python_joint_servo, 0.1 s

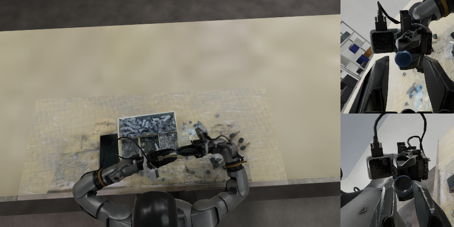R joints -32 -55 9 2 95 58 71, 219 -76 164, -15 94 31, 61 33 -72, 16. L joints -50 65 -39 -44 -35 5 -15, 210 -50 168, 19 -98 2, -68 -15 -72, 31. Camera 76 -38 951, 35 -1 -94, -7 -100 -1
right.servo_j([-0.559, -0.955, 0.159, 0.027, 1.655, 1.017, 1.235])
right.gripper.move(0.016)
left.servo_j([-0.864, 1.126, -0.689, -0.767, -0.605, 0.082, -0.263])
left.gripper.move(0.031)

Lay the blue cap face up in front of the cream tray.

right.gripper.move(0.002)
left.servo_j([-0.901, 1.088, -0.715, -0.767, -0.586, 0.140, -0.242])
